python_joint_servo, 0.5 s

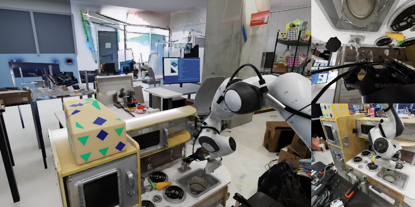R joints -3 51 -11 -99 136 151 -145, 722 -137 226, 77 13 -63, -16 99 0, 49. Camera -21 553 864, 82 -51 -27, -53 -85 0
arm.servo_j([-0.045, 0.893, -0.193, -1.722, 2.374, 2.634, -2.533])
arm.gripper.move(0.049)

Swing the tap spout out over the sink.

arm.servo_j([-0.040, 1.028, -0.185, -1.545, 2.357, 2.673, -2.479])
arm.gripper.move(0.045)
